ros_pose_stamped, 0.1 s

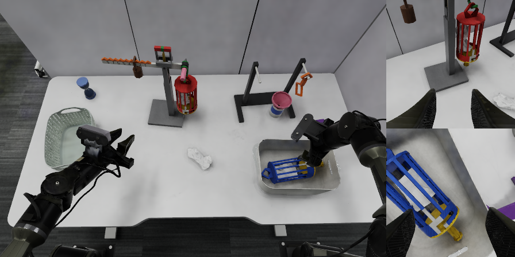R 299 -330 148, 21 9 -97, 86 -48 14, 70. L 295 192 244, 78 -42 -46, -47 -88 0, 33. Camera -1 11 857, 46 0 -89, -1 -100 0
right_pose: {position: {x: 0.2990, y: -0.3302, z: 0.1479}, orientation: {x: 0.854, y: 0.508, z: 0.115, w: 0.014}}
right_gripper: {position: 0.0699}
left_pose: {position: {x: 0.2954, y: 0.1922, z: 0.2437}, orientation: {x: 0.830, y: -0.209, z: 0.502, w: 0.125}}
left_gripper: {position: 0.0332}

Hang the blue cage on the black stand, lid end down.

right_pose: {position: {x: 0.2850, y: -0.3171, z: 0.1309}, orientation: {x: 0.799, y: 0.598, z: 0.068, w: 0.014}}
right_gripper: {position: 0.0767}
left_pose: {position: {x: 0.2955, y: 0.1922, z: 0.2439}, orientation: {x: 0.829, y: -0.209, z: 0.503, w: 0.125}}
left_gripper: {position: 0.0344}
